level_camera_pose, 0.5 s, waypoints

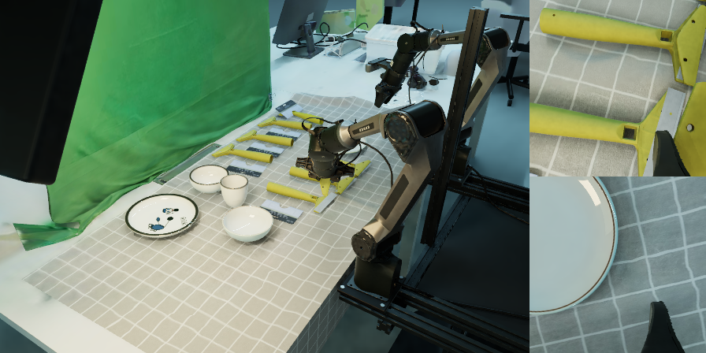R 392 608 1499, -24 95 20, 70 2 71, 38. L 161 643 1068, 16 76 63, 96 4 -29, 27. Camera 746, 0 52 86, 100 0 0
R598652625476595520570502571038 L540661517516576563596504471027

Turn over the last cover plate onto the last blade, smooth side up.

R598651627476594523570501571037 L540669513517583553587512453021
